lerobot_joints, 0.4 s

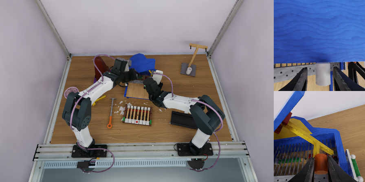R joints 43 100 56 13 42 35, 408 -75 159, 92 -5 -38, -14 -97 -21, 16. L joints -27 104 78 -16 18 -40, 424 29 168, 49 -60 -64, -11 -76 64, 33. Camera -146 26 968, 50 0 -87, -1 -100 -1
{"right_j1.pos": 43.3, "right_j2.pos": 99.6, "right_j3.pos": 55.9, "right_j4.pos": 13.2, "right_j5.pos": 41.7, "right_j6.pos": 34.8, "right_grip.pos": 18, "left_j1.pos": -27.1, "left_j2.pos": 103.8, "left_j3.pos": 77.7, "left_j4.pos": -16.0, "left_j5.pos": 18.1, "left_j6.pos": -40.1, "left_grip.pos": 36}

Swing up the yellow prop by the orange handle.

{"right_j1.pos": 43.2, "right_j2.pos": 99.6, "right_j3.pos": 55.8, "right_j4.pos": 13.7, "right_j5.pos": 42.0, "right_j6.pos": 34.6, "right_grip.pos": 36, "left_j1.pos": -26.9, "left_j2.pos": 103.6, "left_j3.pos": 78.1, "left_j4.pos": -15.5, "left_j5.pos": 18.1, "left_j6.pos": -40.0, "left_grip.pos": 37}
